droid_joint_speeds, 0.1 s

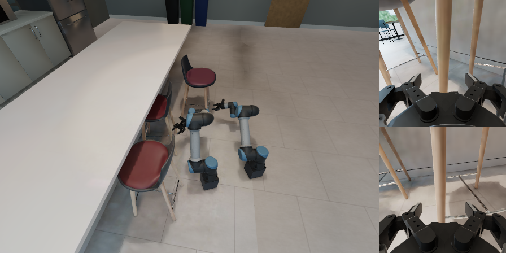R joints -192 -35 79 -172 -26 -44, 836 -67 272, 45 82 -35, 85 -51 -9, 84. L joints -190 -58 90 -55 -42 -153, 493 484 319, -47 84 -26, 88 45 -16, 85. Camera -834 661 1746, 68 -17 -71, -25 -97 0

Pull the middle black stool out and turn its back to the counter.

[0.00, 0.00, 0.00, 0.00, 0.00, 0.00, 0.00, 0.08, -0.04, 0.15, -0.14, 0.08, 0.06, 0.00]
